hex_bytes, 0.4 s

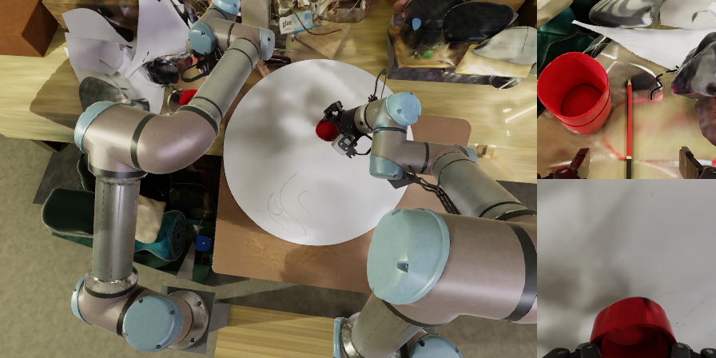R 123 887 501, -46 83 31, 37 50 -78, 54. L -289 914 739, -42 90 -11, -43 -9 90, 88. Camera 982, -6 93 36, 100 7 0

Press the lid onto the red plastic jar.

8008008008008008000008017FA80780080080000B
